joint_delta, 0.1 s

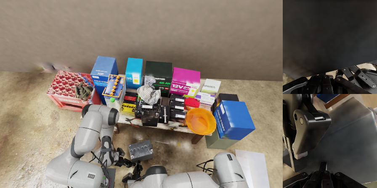R joints 98 90 1 -83 -75 104 110, 175 82 80, 96 -10 -28, 20 -50 84, 0. L joints -8 85 0 -124 -110 114 151, 159 121 59, -4 -87 -49, -53 -40 74, 0. Camera -87 36 1490, 55 4 -83, 6 -100 -1

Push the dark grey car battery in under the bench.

R483508486525497496453499 L490477508499475498494500
